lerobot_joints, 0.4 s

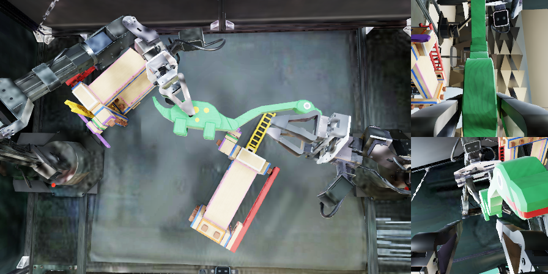R joints -6 -36 47 48 -11 -122, 63 -93 351, 23 97 -7, -25 -1 -97, 46. L joints 45 11 11 -87 96 20, 99 65 319, -79 -61 -1, 0 -1 100, 34. Camera -6 5 862, 10 6 -99, 0 -100 -6
{"right_j1.pos": -6.1, "right_j2.pos": -36.2, "right_j3.pos": 47.0, "right_j4.pos": 47.6, "right_j5.pos": -11.1, "right_j6.pos": -122.0, "right_grip.pos": 76, "left_j1.pos": 45.3, "left_j2.pos": 10.7, "left_j3.pos": 11.3, "left_j4.pos": -87.4, "left_j5.pos": 95.8, "left_j6.pos": 20.5, "left_grip.pos": 55}

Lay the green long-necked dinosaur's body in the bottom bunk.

{"right_j1.pos": -1.2, "right_j2.pos": -36.5, "right_j3.pos": 53.9, "right_j4.pos": 49.6, "right_j5.pos": -24.2, "right_j6.pos": -130.3, "right_grip.pos": 77, "left_j1.pos": 45.7, "left_j2.pos": 10.8, "left_j3.pos": 11.5, "left_j4.pos": -88.0, "left_j5.pos": 96.3, "left_j6.pos": 20.9, "left_grip.pos": 0}
